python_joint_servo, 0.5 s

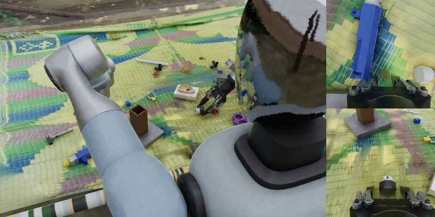R joints 19 55 -75 38 56 10 -68, 627 -195 16, 6 70 -71, 99 -11 -3, 54. L joints -49 -79 130 -55 93 -33 -47, 618 220 20, 1 3 -100, 89 45 2, 28. Camera -243 272 883, 71 -24 -66, -32 -95 0
right.servo_j([0.330, 0.959, -1.310, 0.664, 0.981, 0.177, -1.183])
right.gripper.move(0.054)
left.servo_j([-0.859, -1.387, 2.266, -0.965, 1.626, -0.568, -0.820])
left.gripper.move(0.028)

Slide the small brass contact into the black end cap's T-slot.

right.servo_j([0.335, 0.961, -1.311, 0.664, 0.977, 0.175, -1.187])
right.gripper.move(0.000)
left.servo_j([-0.866, -1.383, 2.265, -0.971, 1.627, -0.566, -0.822])
left.gripper.move(0.000)
